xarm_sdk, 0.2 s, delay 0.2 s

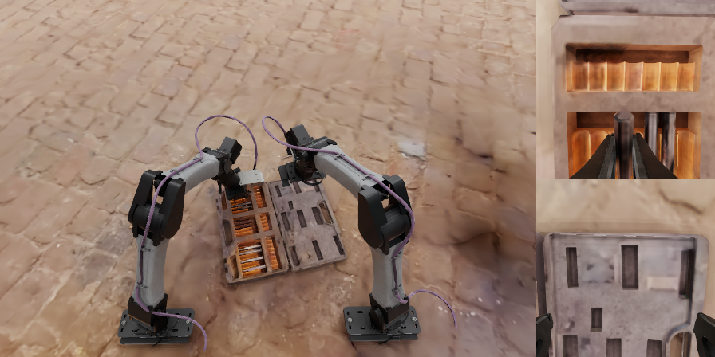R 428 -106 118, 32 7 -95, 24 -97 1, 90. L 405 81 51, 6 -36 -93, -97 -22 3, 10. Camera -121 0 933, 56 0 -83, -1 -100 0
right.set_servo_cartesian([428.1, -106.4, 118.5, 179.3, -18.8, 13.9])
right.set_gripper_position(850)
left.set_servo_cartesian([405.3, 80.8, 50.6, 178.3, -21.5, -76.4])
left.set_gripper_position(98)

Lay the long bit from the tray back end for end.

right.set_servo_cartesian([428.2, -106.3, 118.7, 179.3, -18.7, 13.9])
left.set_servo_cartesian([413.7, 77.3, 59.9, 180.2, -23.0, -77.2])
left.set_gripper_position(0)
